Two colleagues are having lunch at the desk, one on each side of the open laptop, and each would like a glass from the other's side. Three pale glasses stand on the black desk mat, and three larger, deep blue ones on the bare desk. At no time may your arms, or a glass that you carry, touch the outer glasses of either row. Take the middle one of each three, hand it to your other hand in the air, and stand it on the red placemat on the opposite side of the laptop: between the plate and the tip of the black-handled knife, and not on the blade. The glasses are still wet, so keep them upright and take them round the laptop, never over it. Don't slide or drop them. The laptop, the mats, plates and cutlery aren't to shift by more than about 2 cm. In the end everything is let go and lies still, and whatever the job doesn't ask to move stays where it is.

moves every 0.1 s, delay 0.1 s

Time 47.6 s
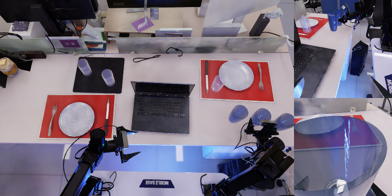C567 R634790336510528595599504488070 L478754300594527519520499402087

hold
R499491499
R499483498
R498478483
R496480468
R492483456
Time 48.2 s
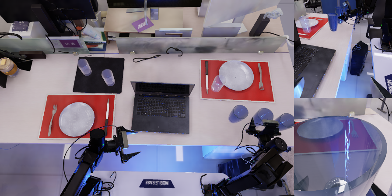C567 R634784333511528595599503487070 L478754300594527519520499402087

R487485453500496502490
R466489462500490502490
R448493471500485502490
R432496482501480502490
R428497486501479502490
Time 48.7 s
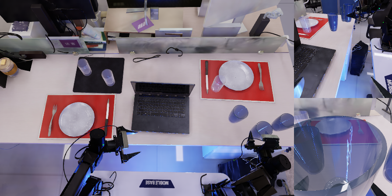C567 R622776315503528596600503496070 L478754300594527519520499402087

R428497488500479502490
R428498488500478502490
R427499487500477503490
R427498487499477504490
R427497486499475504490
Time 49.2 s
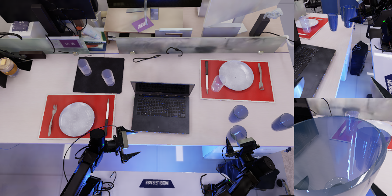C567 R591774310473527592596501527070 L478754300594527519520499402087

R428497485499474504490
R433498485499473504490
R438497487498474504490
R444497489498475503490
R446497490498476502490
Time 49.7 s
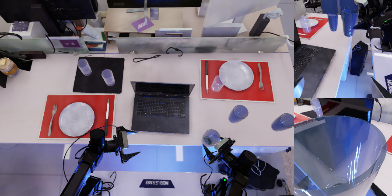C567 R560772305438527573576501565070 L478754300594527519520499402087

R448496493499477502490
R449494495499477502490
R446493498500477501490
R443491500501477501490
R440490501501477501490
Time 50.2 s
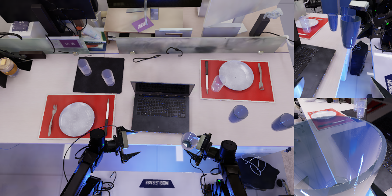C567 R534772303414529542545505589070 L478754300594527519520499402087

R438489502501477502490
R438491502501478502490
R439493501501479502490
R451495500501484501490
R463497499501488501490
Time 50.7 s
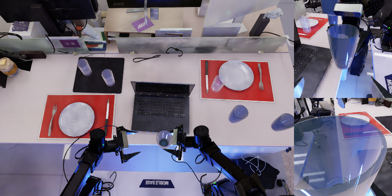C567 R505769304404528509511505599070 L478754300594527519520499402087

R481498499500494501490
R492499499
R498498499
R498498499
R499499499
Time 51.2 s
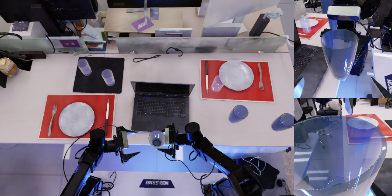C567 R499769304404528503504504600070 L478754300594527519520499402087

R499499499
hold
hold
hold
hold
hold
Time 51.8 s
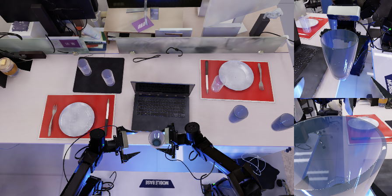C567 R499769304404527502504505600070 L478754300594527519520499402087

hold
hold
L506500501
L511501501
L521502504
L528504506
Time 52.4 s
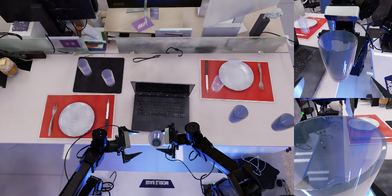C567 R499769304404527502503505600070 L481755300595527518519499402087

L532505508
L532504510
L528502510
L524499510501498498500
L518498508
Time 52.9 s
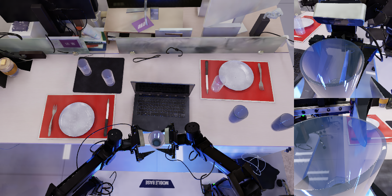C567 R499769304404527502503505600070 L495758302594529518519498402087

L514498506
L508497504501498499472
L503498503501499499472
L501498501501499499483
L501497500501500499485
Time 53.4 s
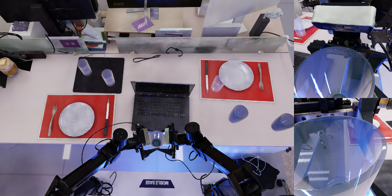C567 R499769304404527501503505600070 L500759304594528519520498402074

L501497501501500499485
L501497501501500499485
L501498500
L501497500
L501497500
L501498500
L501498501
L500498501
L500498500
hold
R499500501500500500518
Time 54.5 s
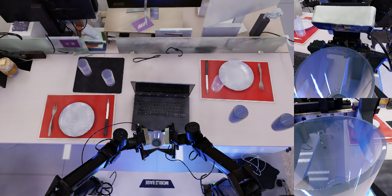C567 R499769304404527501503505600070 L500759304594528519520498402074

R499500501500500500518
R500500500500500499514
R501503500
R501503500
hold
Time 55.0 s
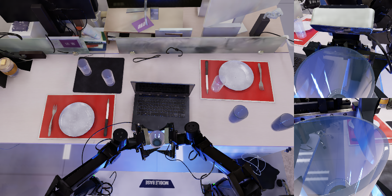C567 R498768304404527501503505600086 L500758304594527519520499402074

hold
R512499500
R523497500
R533495498 L488500497
R538496496 L476500495
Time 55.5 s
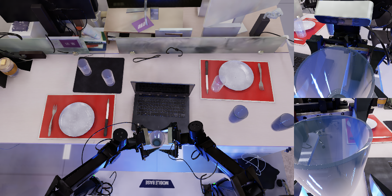C567 R504767305404528503504504600086 L499758304594527519521499402074

R537497494 L458503496500494500490
R533497493 L446505498499489501490
R526496494 L442507502499483501490
R522496494 L444508506499479501490
R515497494 L445509511498477501490
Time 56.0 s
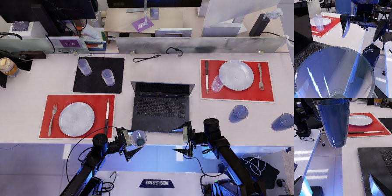C567 R520765305404528504505504600086 L476758305589526538539500408074

R511497494 L446508514498477500490
R505497495 L449508521498477500490
R502497496 L452507527499477500490
R500498497 L456504537499476500490
R499498497 L457501545500475500490
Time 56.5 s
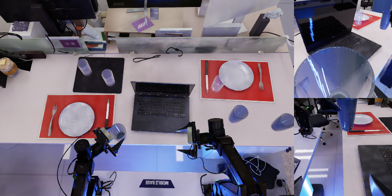C567 R523765305404529503504504600086 L452761315568527568571498430074

R499498497 L458499553501474501490
R499497497 L459495558503474501490
R499498498 L459496560503473501490
L459497559503473501490
L459500556504473501490
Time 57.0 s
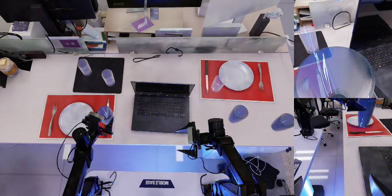C567 R523764304404527502503504600086 L434764340536530588593498463074

L459502555504473501490
L461506552503474500490
L462508549503474500490
L474515532503482500490
L485521516503489500490
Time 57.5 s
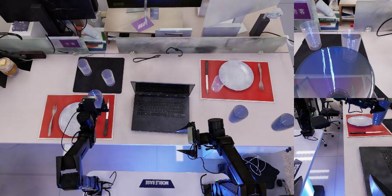C567 R523764304404527501503504600086 L418770364499531595600500501074

L494519506503496500490
L497516503503498501490
L497510502503498501490
L498508501502498501490
L498503500
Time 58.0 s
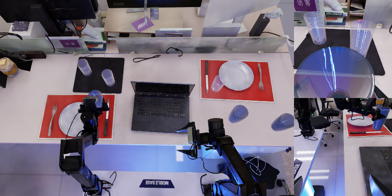C567 R523764304404527501503504600086 L416779367494529595600500506074

L498500500
L498500500
L498501500
L498501500
L498500500
L498500499
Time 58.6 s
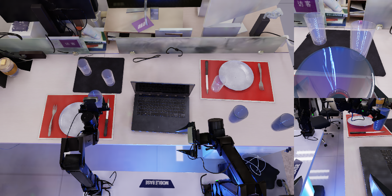C567 R523764304404527501503504600086 L416780367494528596600500506074

hold
hold
L499502500
L499504500
L500504500500500500514
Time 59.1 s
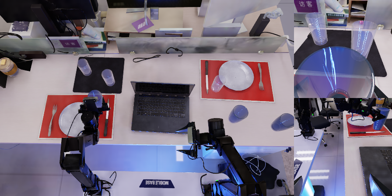C567 R523764304404527501503504600086 L415780367493528596600500507074

L500503499500500500515
L500503499499500500511
L500502499
L501503499
L501503499
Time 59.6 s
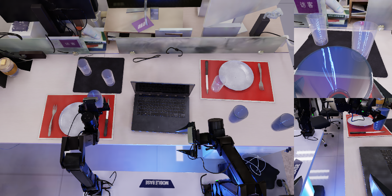C567 R523764304404527501503504600086 L415780367493527596600500508087

L501503499
L501499490
L502494481
L503487471
L503483464
L503482463
L503481464
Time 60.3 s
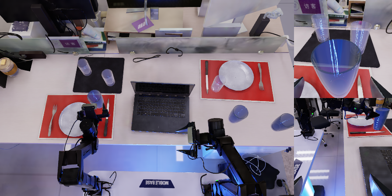C567 R523764304404527501503504600086 L416775355493527596600500508087

L502484469
L502487473
L501492480
L501496485
L500500492
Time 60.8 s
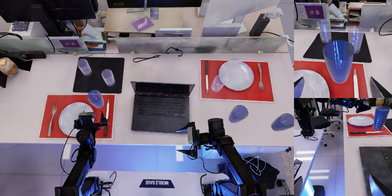C567 R523764304404527501503504600086 L417766342493526596600500507087

L500502497
L499502499
hold
hold
hold
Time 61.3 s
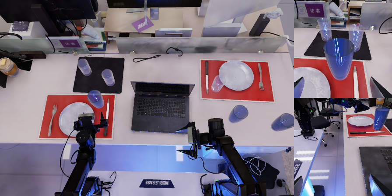C567 R523764304404527501503504600086 L417766341493527596600500508087

hold
hold
hold
hold
hold
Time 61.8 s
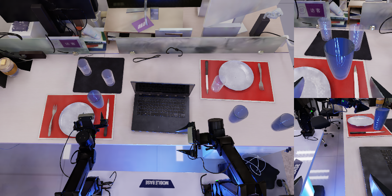C567 R523764304404527501503504600086 L417767340493528596600500508087

hold
hold
hold
hold
hold
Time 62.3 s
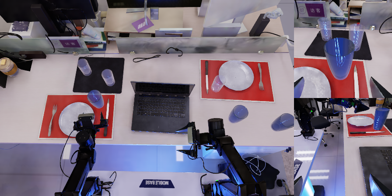C567 R523764304404527501503504600086 L417767340493528596600500508087

done
